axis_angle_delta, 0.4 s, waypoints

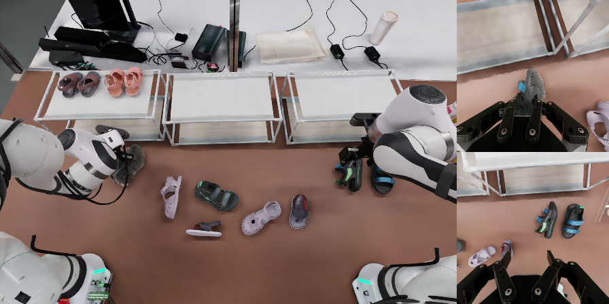R 366 -413 241, 0 0 -100, 3 -100 0, 85. L 449 456 64, 30 -10 -95, -20 -98 4, 31. Camera 6 6 1012, 46 2 -89, 3 -100 0

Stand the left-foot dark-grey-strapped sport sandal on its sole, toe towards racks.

right position: 0.0 0.0 0.0; gripper: 8.5
left position: 0.4 -0.4 1.1; rotation: 0.74 -0.03 0.67 18.9; gripper: 0.0
